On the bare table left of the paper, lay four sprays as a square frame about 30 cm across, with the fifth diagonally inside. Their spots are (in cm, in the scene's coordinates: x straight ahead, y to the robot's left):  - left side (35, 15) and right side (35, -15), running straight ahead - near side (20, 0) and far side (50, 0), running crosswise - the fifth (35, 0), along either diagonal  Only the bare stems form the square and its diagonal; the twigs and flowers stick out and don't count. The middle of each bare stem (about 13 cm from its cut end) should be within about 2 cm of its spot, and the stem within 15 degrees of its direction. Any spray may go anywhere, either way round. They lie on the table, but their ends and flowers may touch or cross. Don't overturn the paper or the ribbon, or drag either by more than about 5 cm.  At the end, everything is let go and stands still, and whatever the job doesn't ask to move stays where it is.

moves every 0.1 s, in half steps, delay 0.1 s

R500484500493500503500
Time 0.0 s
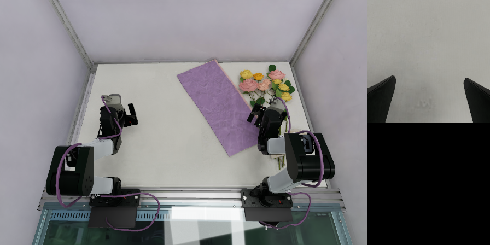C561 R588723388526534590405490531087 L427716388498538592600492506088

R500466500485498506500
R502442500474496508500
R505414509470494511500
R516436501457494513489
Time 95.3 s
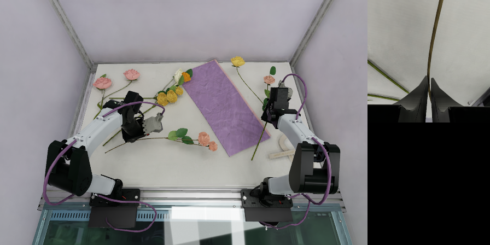C561 R588717379526576560408499540004 L438716349513599506523503403005

R434468518510494502497 L440534480495542493496
R422468520512492504497 L430546480495542493496
R440472519510496504497 L450536486497534491496
R441476517508496503497 L475544492501530492496
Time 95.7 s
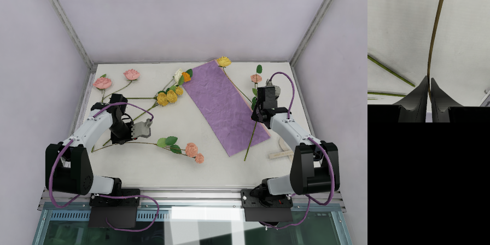C561 R578716380521575563406498534004 L428720347513599501512500401005

R437480516506496503497 L495558495502524490496
R418484517506492503497 L499576494500518490496
R437486516506494503497 L499564496499512492496
R439488516506494503497 L504554501501508492496
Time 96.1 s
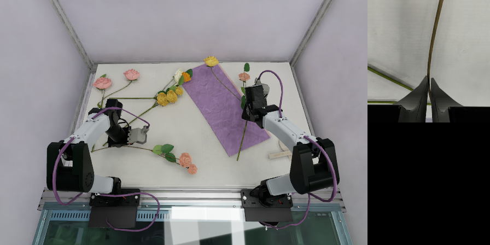C561 R565715381514575564403497526004 L425729346513599499502499400005

R441486517506496503497 L508546503503506492496
R428484519505494505497 L508548501503504492496
R442484517505496505497 L507542495499504492496
R455484515506498503497 L507528495499504492496
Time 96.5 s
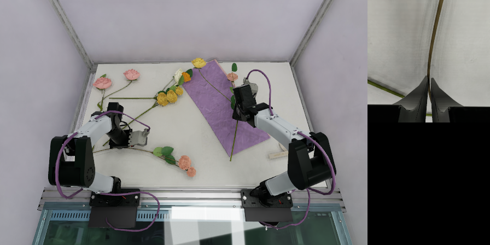C561 R556715382510576565402496521004 L425733347513599500501500400005

R463484514506500503497 L507516495501504492496
R461486514506498503497 L508514491499502492496
R461486514506498503497 L508512489499502492496
R471486514 L508512487497502491496
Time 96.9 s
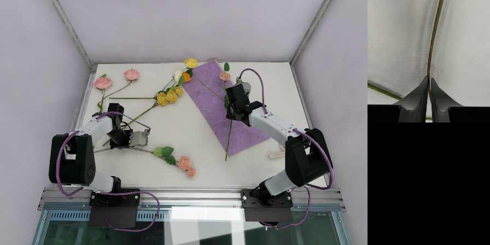C561 R549715383507576565402495517004 L425734349513599502500502400005

R475484514506500503497 L507512485497502491496
R479484515 L507512485497502491496
R480484513506500501497 L507512485497502491496
R478486513 L507512485497502491496
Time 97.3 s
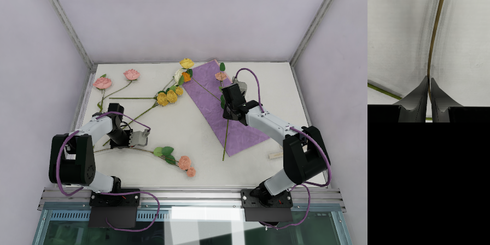C561 R547715383505576565401494515004 L425734349513599502500502400005

R478486511504500501497 L507512485497502491496
R486486512 L509512485497502491496
R492486511506504501497 L506510487497502493496
R496486510506504501497 L507504495
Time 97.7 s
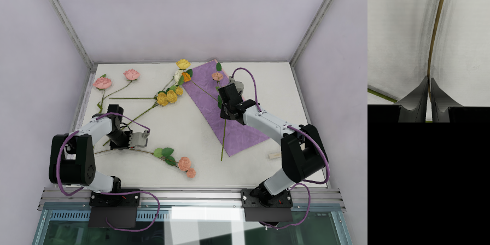C561 R544715383504576564401494513004 L425735347515599501500501400005

R498486510506504501497 L504502499
R498486510506504501497 L504502499
R498486510506504501497 L504502499
R498486510506504501497 L505502497
R498486510506504501497 L503502496
R498486510506504501497 L503502496
R498486510506502501497 L503502496
R496488510 L503502496
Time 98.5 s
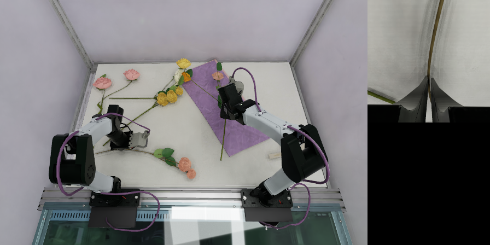C561 R544714384505576565401494514004 L425736347515599501500501400005

R497492506 L505502497
R497494504 L503502496
R497494504
R497494506
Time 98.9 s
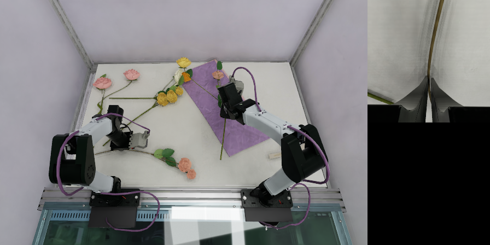C561 R544714384505575565401494515004 L425736347516599500500500400005

R497494506
R497494506
R497494504
R497494504
R497494504
R497494504
R499494504
R499494504
R499494504
R499496504
R478496509501500504497 L500498502500500500524
R459496514503498507497 L500498502500500500524
R432498521503496509497 L500484500500500500521
R418508521501494508497 L500470500
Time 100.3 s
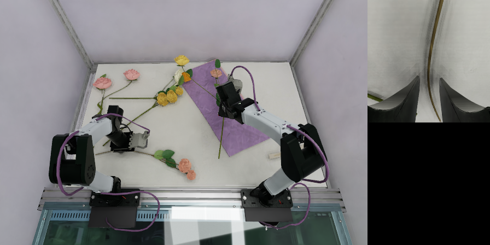C561 R539712386502574567401492513004 L426736347517599500499500400027

R411514522499494508497 L500456500
R411514522499496508497 L498436502
R413510524500496510497 L495418505500498500500
R413510524500496510497 L494410501
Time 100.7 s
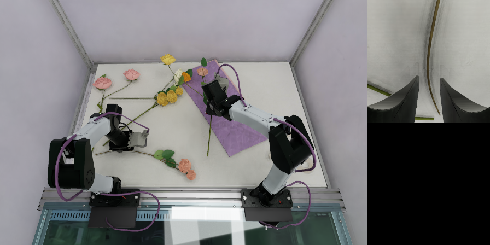C561 R524713390496574567401488508004 L425730347517599502500502400027

R437510516499498508497 L495426495496496499500
R434510518499498508497 L484434485492490499500
R430512517499496508497 L471438481492482499500
R418512521499496508497 L460432483492474501500
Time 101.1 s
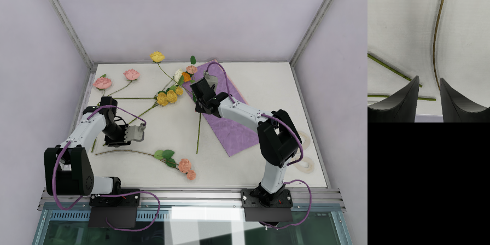C561 R514713393492573568402484506004 L424721348517599503503503400027

R433516513497496506497 L469440489496480501500
R433518511495496505497 L469442489496478499500
R433520511495496505497 L464446484494476499500
R422518518495494505497 L456440485494470499500
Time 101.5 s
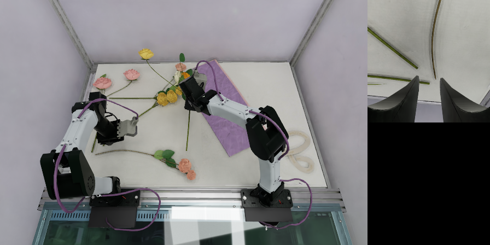C561 R500713397487571569402479503004 L417713347517599504515502401027

R436522510493494503497 L465448488496474499500
R438530508491494503497 L470450487496476499500
R438534508491496503497 L470452485494474499500
R426536516491496505497 L462446486496470499500
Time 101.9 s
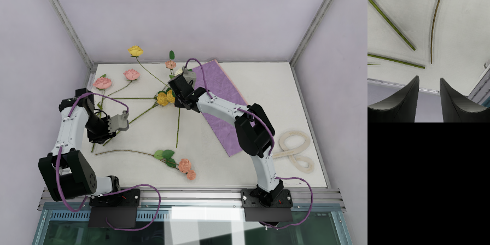C561 R489714401483570569403476501004 L411707346516599507527502404027

R438536508491496505497 L469452491496474499500
R440542508491496503497 L476460488494478499500
R440546510489498502497 L480466489492480499500
R430544521491498505497 L476464488492478497500
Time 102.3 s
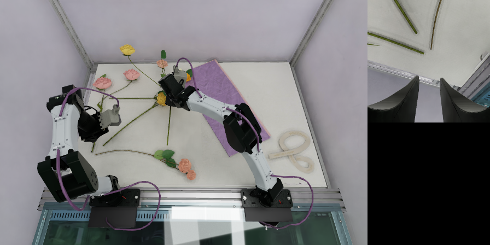C561 R478717405480569569404473500004 L406700345514598510537504407027

R443544513491498503497 L479472492492480497500
R459556501490496500497 L483476493492482497500
R472560495488498498497 L489482492492486497500
R471554501490498500497 L491482494492486497500
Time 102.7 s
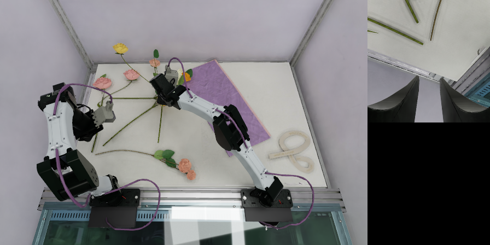C561 R469722409478569569405470500004 L402697345514598510544503410027

R473552502492498501497 L490482496494486499500
R483546495492496499497 L494484497494488497500
R489544490492496499497 L496490497494492497500
R494538489492496499497 L496492497494492499500
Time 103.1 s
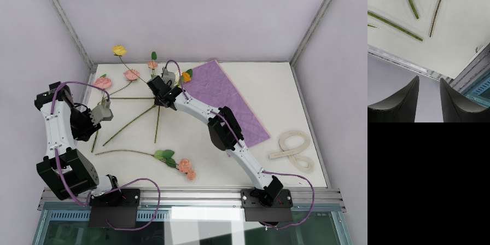C561 R466727410478569569405470500004 L401695344514598511547503412027

R495536491494496499497 L498494500494494499500
R495538491494496499497 L500494502494494499500
R495540493494496501497 L500494502494494499500
R495546493494496501497 L500494502494494499500
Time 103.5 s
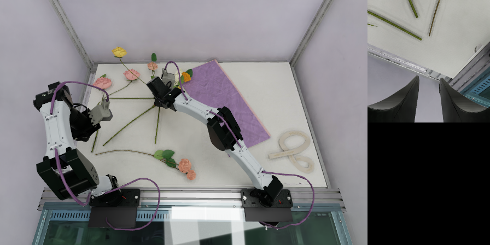C561 R465728410478570569405470501004 L401695344514598510547503412027

R497546491494496499497 L500492502496496499500
R498546489492496499497 L500492502496496499500
R500544488492496497497 L500492502
R502544486490496496497 L500492502
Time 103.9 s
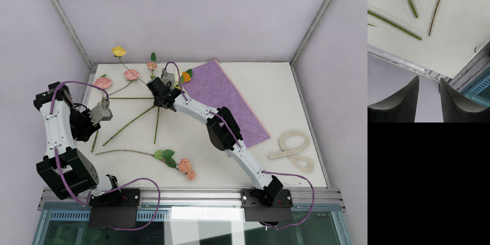C561 R465729411478569569405469500004 L401695344514598510548502412027

R500540488492496499497 L500492502
R500536488492496499497 L500492502
R500536488492496499497 L500494502
R502538486492496499497
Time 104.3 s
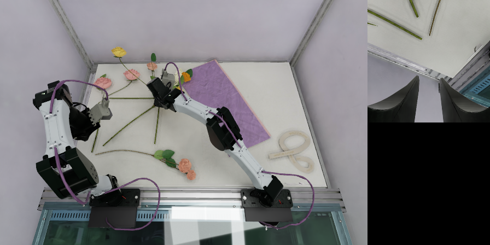C561 R465729411478569569405469500004 L401694345514599510548502413027

R502538486492496497497
R502538486492496497497
R500532488492496499497
R500532488492496499497
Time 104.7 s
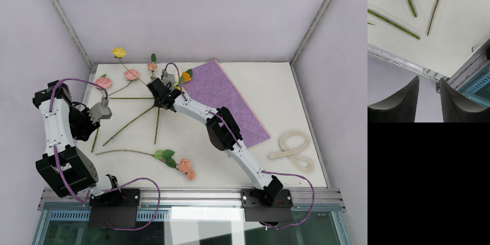C561 R465730411478569569405469500004 L401694344515599509550500413027

R500532488492496499497
R500532488492496499497
R500532488492496499497
R500532488492498499497
R502530490494498497497
R503522492
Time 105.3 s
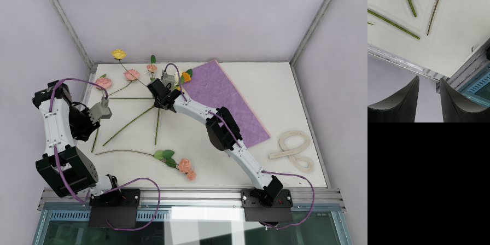C561 R465732410477570568405469500004 L401694344515599509550500413027

R503512494
R501504496
hold
hold
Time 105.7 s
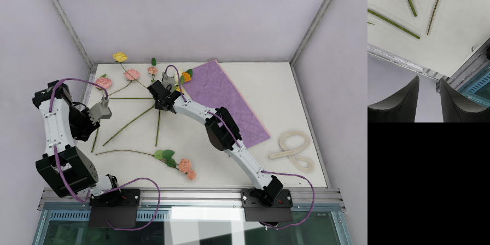C561 R465734409478571567405470500004 L401694344514599509550500413027

hold
R498498498500498500521
R498498498500498500521
R498498498500500500518
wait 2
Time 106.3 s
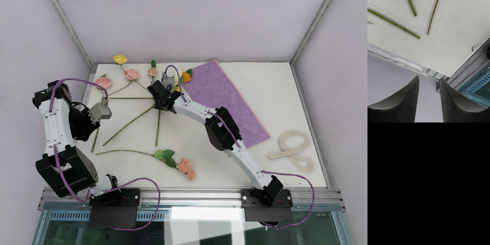C561 R465734409478571566405470500023 L401694344514599509550500413027

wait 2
R505478497
R508458491
R519420481
R529384472
R552370466500500498500
R564360468
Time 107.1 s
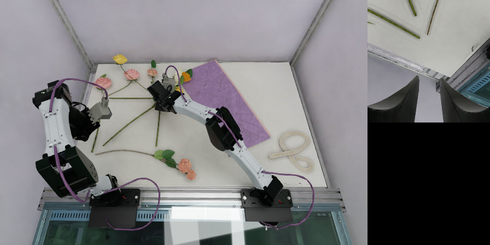C561 R467732406480574564404473501023 L401694344514599509550500413027

R574376470506500499500
R585404475505500497500
R588426480505500495500
R598440486505500493500
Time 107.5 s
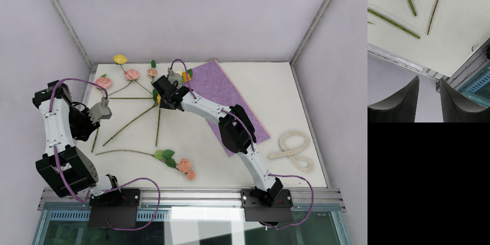C561 R477718398481574564403474500023 L401694344514599509550500413027

R599438488505500493500
R595426491509498495500
R589422490511498498500
R589424486511496496500
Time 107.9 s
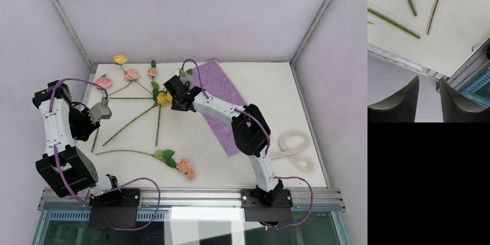C561 R492714394485576563402480502023 L401694344514599509550500413027

R587430486509498495500
R581438487507496495500
R558450493507496497500
R552460492505496497500
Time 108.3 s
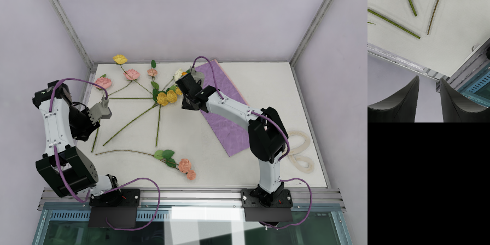C561 R503707392487575565402481501023 L401694344514599509550501413027

R548466492503496496500
R550470490503498494500
R548464492
R542464493
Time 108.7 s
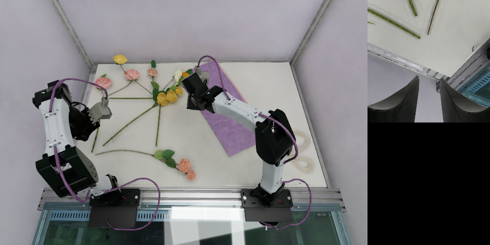C561 R507706391487575565402483501023 L401694344514599509550501413027

R538466492
R537470494
R539474494501498496500
R539474494
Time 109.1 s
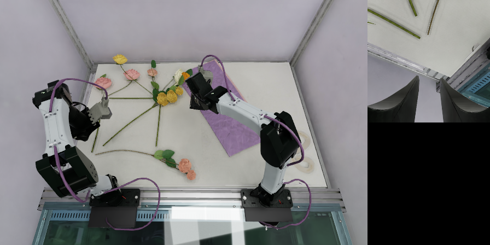C561 R510704390487574566402483501023 L401694344514599509550501413027

R538474492
R532478491
R526480492
R521480495
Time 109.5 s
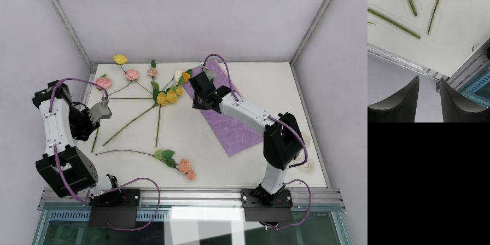C561 R512703389488574566401483500023 L401694344514599509550501413027

R521482495
R521482495
R521482495
R521482495
R521482497
R519482497
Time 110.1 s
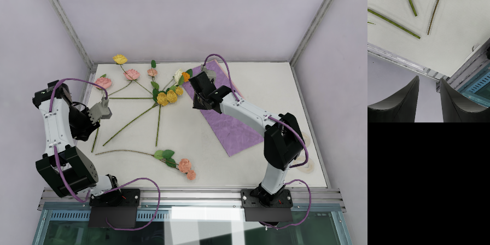C561 R513703389487575565401483500023 L401694344514599509550501413027

R511488498
R507496497
R505500497
R504500499
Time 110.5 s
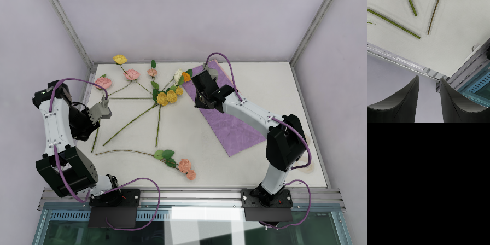C561 R514701389488574566401484500023 L401694344514599509550501413027

R504498499
R502498498
R504498499
R504498499
R504498499
R502498498
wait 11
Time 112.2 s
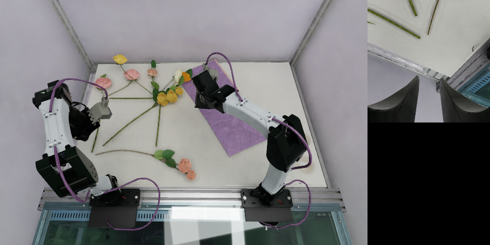C561 R514701389488574566401484499023 L401694344514599509550501413027

hold
hold
hold
hold
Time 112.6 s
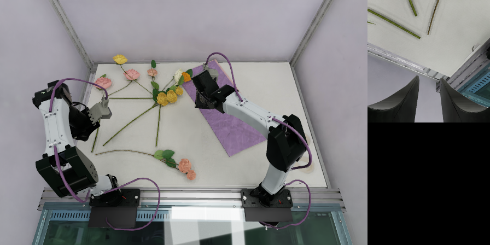C561 R514701389488574566401484499023 L401694344514599509550501413027

hold
hold
hold
hold
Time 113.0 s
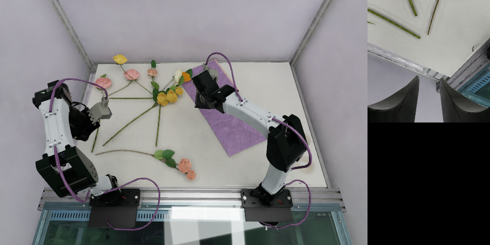C561 R514701389488574566401484499023 L401694344514599509550501413027

done
